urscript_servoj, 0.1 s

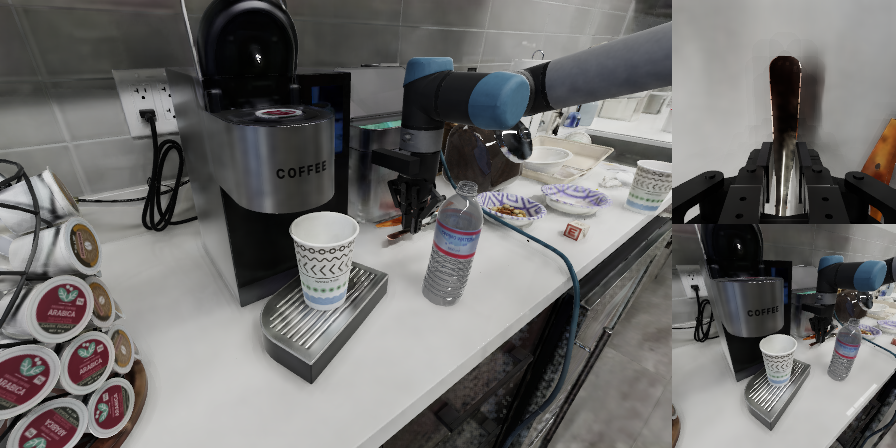R joints -177 -50 70 -109 -90 -90, 730 170 40, -2 -1 -100, 100 5 -2, 14. Camera 333 630 357, 72 -50 -48, -56 -83 1
servoj([-3.0910, -0.8644, 1.2190, -1.9029, -1.5745, -1.5709])
rq_move(212)

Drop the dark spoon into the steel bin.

servoj([-3.0916, -0.8746, 1.2122, -1.8976, -1.5717, -1.5716])
rq_move(255)
